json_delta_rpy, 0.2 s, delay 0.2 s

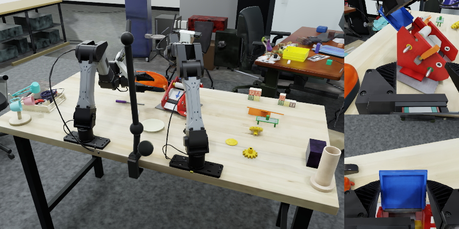R 544 -43 180, 80 -16 -58, -18 -98 2, 83. L 418 126 129, 38 -92 -5, -93 -38 -1, 93. Camera -879 -484 740, 81 31 -49, 36 -93 0

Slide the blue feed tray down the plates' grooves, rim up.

{"right": {"position": {"x": 0.2, "y": 0.6, "z": -0.9}, "grip": 0.44}, "left": {"grip": 1.00}}
